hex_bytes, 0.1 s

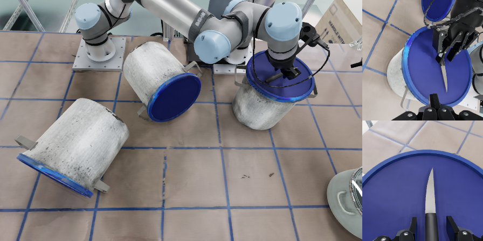R 400 519 514, 49 82 30, 52 0 -86, 40. L 540 394 430, -51 80 30, -28 -49 83, 1. Camera 795, 5 87 49, 100 -6 0

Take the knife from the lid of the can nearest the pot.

7FC80080D800800800B29800800800800800800FF9
